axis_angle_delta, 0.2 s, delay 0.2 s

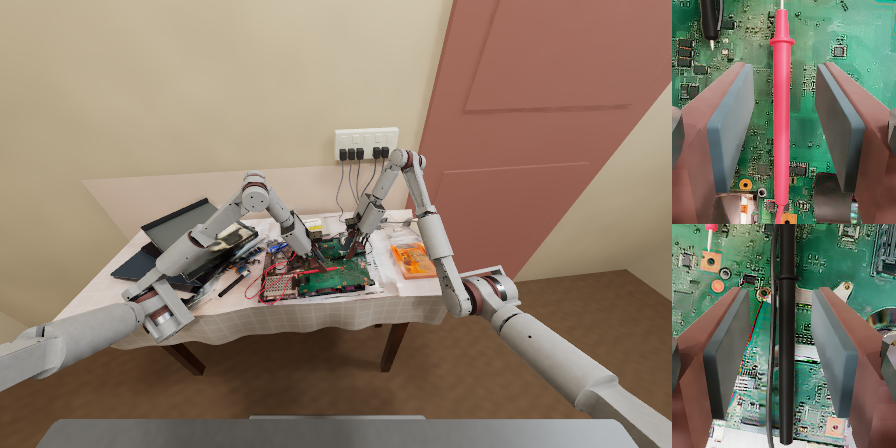R 611 -36 51, -12 37 -92, 96 28 -1, 28. L 555 44 56, 8 -39 -92, -98 -17 -1, 28. Base. Head 0 39. Camera 110 0 579, 77 0 -64, 0 -100 0

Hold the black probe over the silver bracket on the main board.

right position: 0.0 -0.1 -0.6; rotation: 0.32 -0.91 0.26 0.1; gripper: 2.8
left position: 0.0 0.0 -0.6; gripper: 2.8
base: 0.0 0.0 0.0
